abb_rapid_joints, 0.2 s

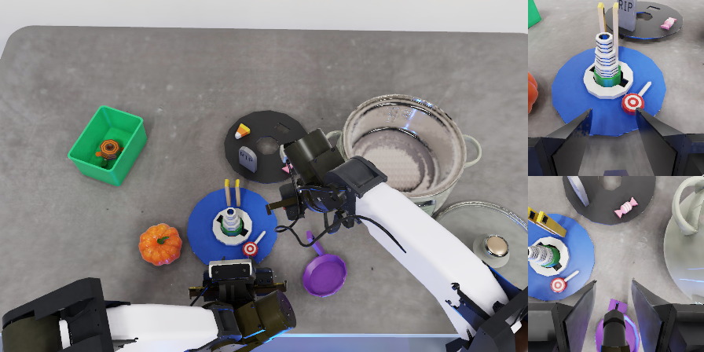R joints 35 93 79 -52 8 17, 333 -105 145, 37 10 -92, 27 -96 0, 36. L joints -71 104 50 -9 -56 -58, 250 20 45, 83 5 -55, 5 -100 -2, 46. Camera -39 -15 904, 48 -2 -88, -1 -100 1
T_ROB_R: MoveAbsJ [34.7,92.5,78.9,-51.6,7.6,16.7], vmax, fine, tool0;
T_ROB_R: g_MoveTo 36.2;
T_ROB_L: MoveAbsJ [-71.4,104.4,49.7,-8.8,-55.8,-58.4], vmax, fine, tool0;
T_ROB_L: g_MoveTo 46.0;

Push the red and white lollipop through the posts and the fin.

T_ROB_R: MoveAbsJ [30.9,89.0,76.1,-50.2,4.2,8.6], vmax, fine, tool0;
T_ROB_R: g_MoveTo 36.4;
T_ROB_L: MoveAbsJ [-71.8,104.2,54.6,-17.3,-55.0,-63.6], vmax, fine, tool0;
T_ROB_L: g_MoveTo 46.5;
